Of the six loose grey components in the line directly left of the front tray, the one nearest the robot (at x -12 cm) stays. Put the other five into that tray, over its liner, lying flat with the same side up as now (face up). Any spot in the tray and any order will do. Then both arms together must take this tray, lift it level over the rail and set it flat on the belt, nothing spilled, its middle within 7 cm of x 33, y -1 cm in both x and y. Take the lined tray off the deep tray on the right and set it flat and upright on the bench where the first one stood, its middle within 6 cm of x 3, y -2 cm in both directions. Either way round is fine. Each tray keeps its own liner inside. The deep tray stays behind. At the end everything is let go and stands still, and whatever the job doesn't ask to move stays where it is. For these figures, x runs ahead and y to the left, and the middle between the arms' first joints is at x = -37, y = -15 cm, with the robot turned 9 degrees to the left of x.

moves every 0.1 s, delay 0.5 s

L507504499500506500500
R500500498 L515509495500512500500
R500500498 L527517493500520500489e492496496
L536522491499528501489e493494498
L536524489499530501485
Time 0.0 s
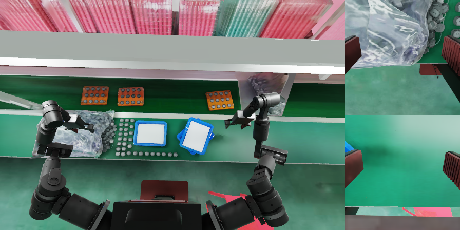C568 R603792344500600499600500496088e626760298 L378777333501600500600499497086e343750303

L538524490500530500494
L540524489500530500490
L539524489499530501493
L539524490499530501488
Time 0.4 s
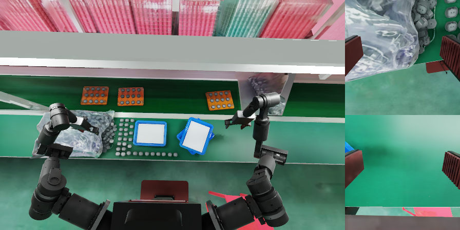C568 R603792344500600499600500496087e626760298 L386782333501600501597499474079e343750302

L540523490500530500493
L540523489500530500489
L540524489499530501494
L540523489499530501489
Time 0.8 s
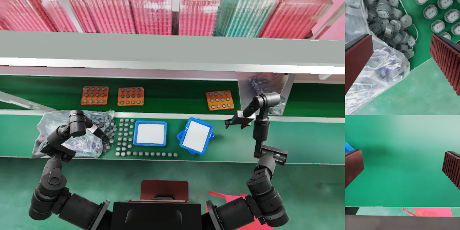C568 R603792344500600499600500496087e626760298 L402792329501600500575500434063e347752303

L539523489500529500493
L530517491500522500493
L521512493499515500500
L510506495499508500500
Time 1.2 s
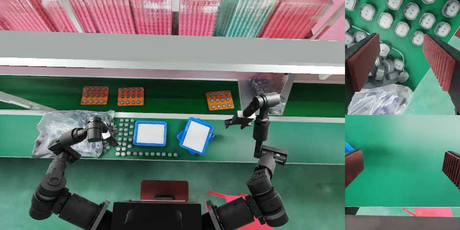C568 R603792344500600499600500496087e626760298 L419801326500600501537500407048e355754306

L503502495
L500500496e503504497
L500500497
L500501496
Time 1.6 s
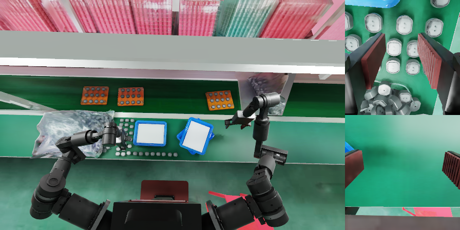C568 R603792344500600499600500496087e626760298 L432810323500600501501501400037e363755308

L500501496
L500500496
L500500496
L500500496
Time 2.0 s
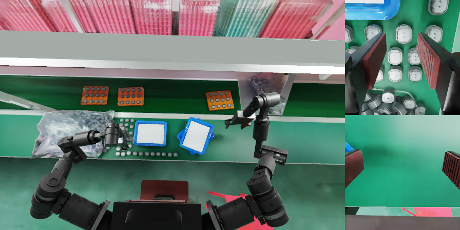C568 R603792344500600499600500496087e626760298 L435810323501600501497501400036e365755308

L500500496
L500500497
L500500498
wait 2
L501508498
L501516498
L501520497
L501521497500501500500
L500517498
L499512498
L499506499500500500480
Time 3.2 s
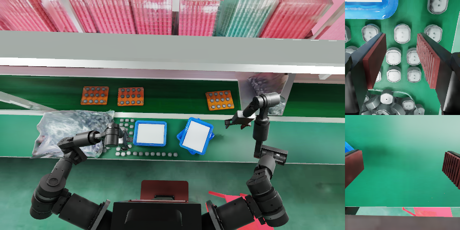C568 R603792344500600499600500496087e626760298 L434812322500600500496500400036e365756307

L500503499500500500480e503506496
L500501499500500500488e504505496
L501500498500500500494
L501500499500500500494
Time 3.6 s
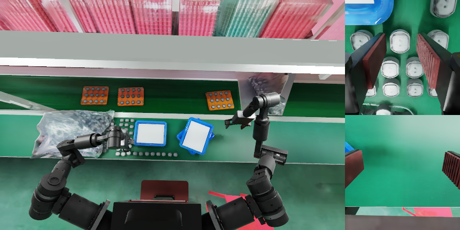C568 R603792344500600499600500496087e626760298 L435820321500600500495500400036e363759305

L500500499499500500494
L500500499499500500504
L500492499
L500483499
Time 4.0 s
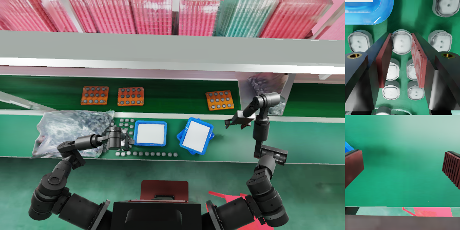C568 R603792344500600499600500496087e626760298 L435821321500600501495501400022e363760303

L508472505
L515464511
L529478521
L540495529
L543503530
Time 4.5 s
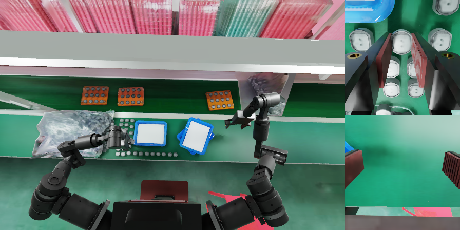C568 R603792344500600499600500496087e626760298 L434819322500600500496500400022e364759304

L542505529
L527517518
L511529507
L502524501
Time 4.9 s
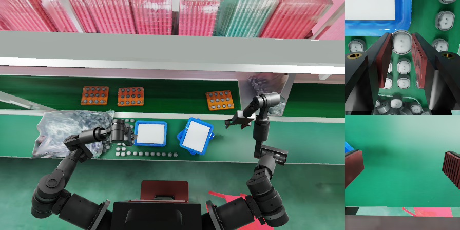C568 R603792344500600499600500496087e626760298 L443809328500600500496500400022e374755311

L500514499
L501506499500501500514
L500502498500501500514
L500500499500500500511
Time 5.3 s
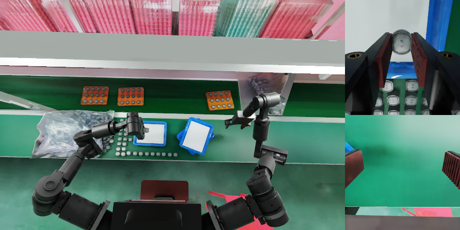C568 R603792344500600499600500496087e626760298 L457814337501600501496501400022e385751315

hold
hold
hold
L500492499
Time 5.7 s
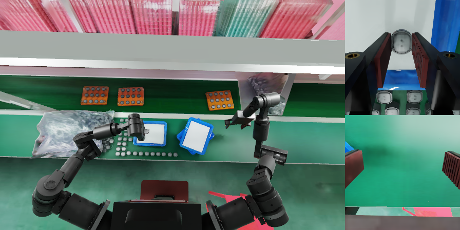C568 R603792344500600499600500496087e626760298 L457819337500600500495500400028e385753313

L500483499
L486476497
L473473494
L460486492500499500500
L453499490
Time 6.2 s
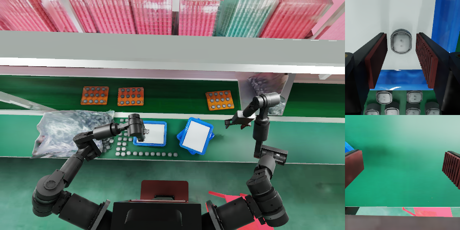C568 R603792344500600499600500496087e626760298 L457819337500600500495500400034e384753313

L461503491
L473503494500499501500
L487502497
L497500499
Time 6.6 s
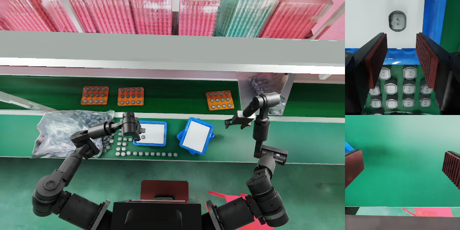C568 R603792344500600499600500496087e626760298 L450810336501600501495501400034e380752314

hold
hold
L499508500
L499516500500499500500
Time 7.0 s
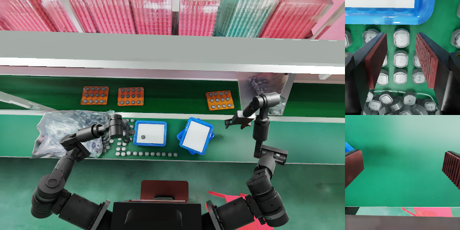C568 R603792344500600499600500496087e626760298 L436811333500600501496501400034e368754311

L499519500
L499520500500498499500
L499517500
L499512499
L500506499500500501481
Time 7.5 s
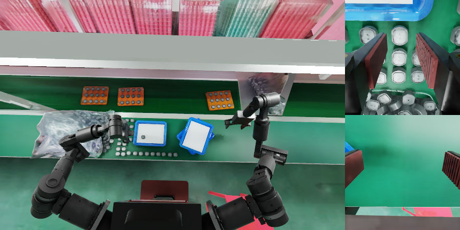C568 R603792344500600499600500496087e626760298 L435812333500600500497500400034e367755310

L500503500500500501481
L500501500500500500489
L500500500500500500494
L500500500500500500494
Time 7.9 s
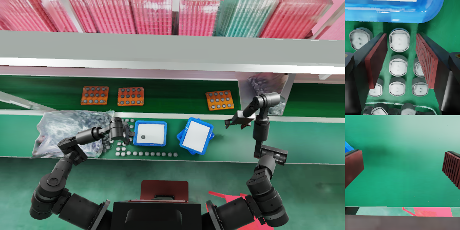C568 R603792344500600499600500496087e626760298 L435820333501600500499500400034e365757307

L500500500500500500494
L500490500500500500504
L500480500
L513471502
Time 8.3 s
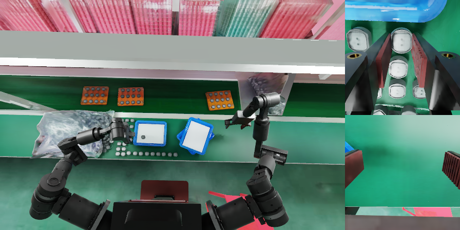C568 R603792344500600499600500496087e626760298 L434821333500600500499500400022e365757307

L524465504
L541479506
L553495508
L558502507
L557503507
L538517504
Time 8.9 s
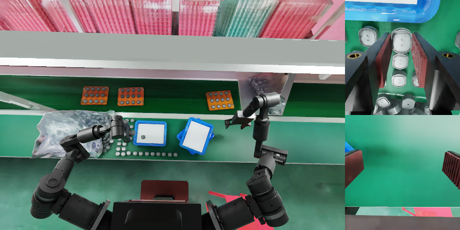C568 R603792344500600499600500496087e626760298 L437812334499600501499501400022e370754310

L519531502
L506526500
L501515500
L500506500500501500514
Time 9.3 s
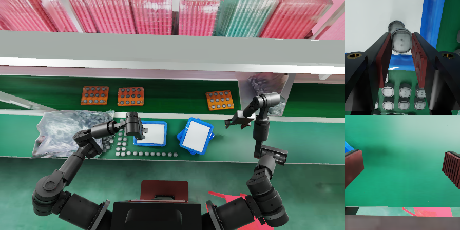C568 R603792344500600499600500496087e626760298 L458810336500600500499500400022e387751315

L500501500500501499514
L500500500500500500511
hold
hold
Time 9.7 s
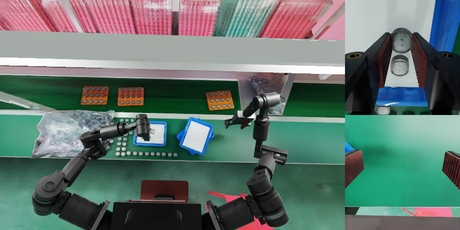C568 R603792344500600499600500496087e626760298 L466819337500600501499501400022e393752314

hold
hold
L501492499
L500484500
